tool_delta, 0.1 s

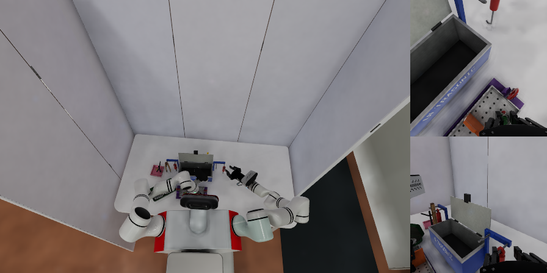R 166 1292 584, -64 34 69, 73 0 68, 31. L -22 1387 464, 19 97 15, 63 -1 -77, 18. Camera 1447, 1 84 54, 100 -1 0

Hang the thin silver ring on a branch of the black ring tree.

R500500500500500500501 L500499499500500500497
